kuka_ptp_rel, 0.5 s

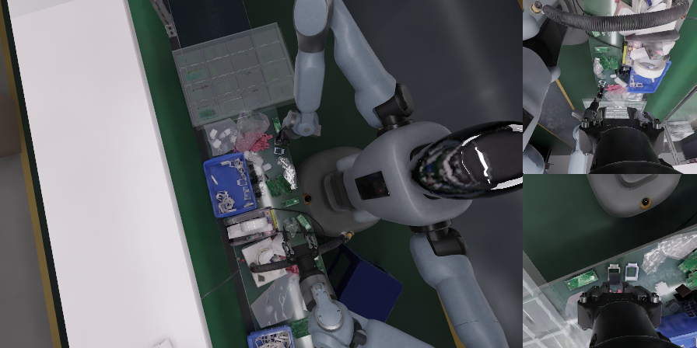R joints -106 -41 31 137 -23 -18 -36, 278 -299 34, 24 -10 -97, 38 92 0, 22. L joints 80 41 -59 -115 90 -16 -52, 358 50 368, 0 -71 -70, 100 0 0, 45. Camera 436 -23 1200, -4 -13 -99, -96 27 0

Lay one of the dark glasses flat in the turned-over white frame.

R: PTP_REL {A1 -1.73, A2 0.60, A3 0.66, A4 -0.65, A5 -0.79, A6 -0.28, A7 -0.12}
R: GRIP(16.7)
L: GRIP(44.8)
